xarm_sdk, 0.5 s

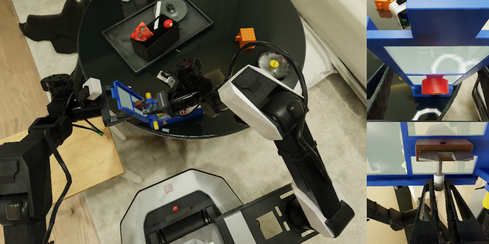R 429 -34 123, 13 93 -34, -4 -33 -94, 9. L 469 3 156, -12 -98 -18, -99 12 -1, 84. Camera 157 -33 742, 31 -13 -94, -39 -92 0
right.set_servo_cartesian([428.6, -33.5, 123.4, -109.6, -0.6, -7.7])
right.set_gripper_position(78)
left.set_servo_cartesian([469.0, 2.6, 156.1, -178.4, -79.4, -98.5])
left.set_gripper_position(707)

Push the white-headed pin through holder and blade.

right.set_servo_cartesian([433.5, -35.1, 125.4, -110.2, -0.4, -8.6])
right.set_gripper_position(0)
left.set_servo_cartesian([468.7, 2.3, 156.3, -178.3, -79.5, -98.6])
left.set_gripper_position(599)
